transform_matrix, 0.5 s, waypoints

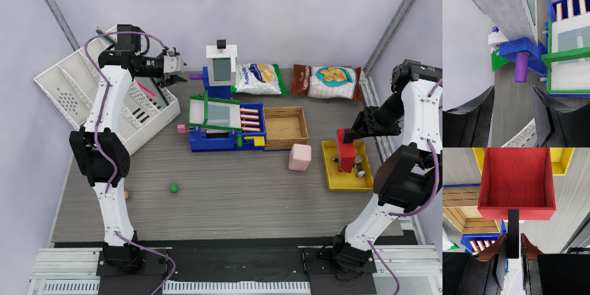R 320 -356 209, 1 14 -99, -100 5 0, 14. L 514 147 271, 28 -86 -42, -86 -3 -51, 44. Camera -140 21 964, 49 2 -87, -1 -100 -2
right matrix: -0.050 -0.999 0.009 0.320 -0.989 0.051 0.138 -0.356 -0.138 -0.002 -0.990 0.209; gripper: 0.014
left matrix: -0.424 -0.863 0.276 0.514 -0.501 -0.030 -0.865 0.147 0.754 -0.505 -0.420 0.271; gripper: 0.044

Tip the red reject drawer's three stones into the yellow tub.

right matrix: -0.012 -1.000 0.009 0.313 -0.997 0.012 -0.077 -0.331 0.077 -0.010 -0.997 0.216; gripper: 0.000
left matrix: -0.422 -0.864 0.275 0.514 -0.502 -0.030 -0.864 0.147 0.755 -0.503 -0.421 0.271; gripper: 0.046
